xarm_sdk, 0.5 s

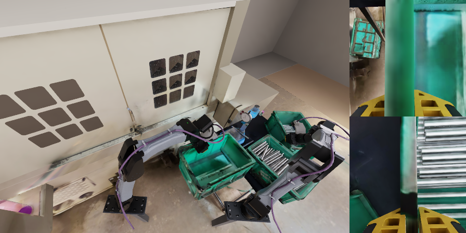R 374 -630 130, 53 0 -85, -1 -100 0, 8. L 253 -83 192, 13 -44 -89, -89 -45 9, 8. Camera -123 56 858, 66 3 -75, 5 -100 1
right.set_servo_cartesian([374.3, -630.2, 129.8, -179.7, -31.7, -0.8])
right.set_gripper_position(73)
left.set_servo_cartesian([252.5, -83.3, 192.4, 174.0, -26.5, -60.5])
left.set_gripper_position(73)

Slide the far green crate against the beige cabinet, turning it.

right.set_servo_cartesian([452.0, -601.9, 175.8, -180.4, -36.8, -12.5])
right.set_gripper_position(3)
left.set_servo_cartesian([252.5, -83.3, 192.3, 174.0, -26.4, -60.5])
left.set_gripper_position(0)
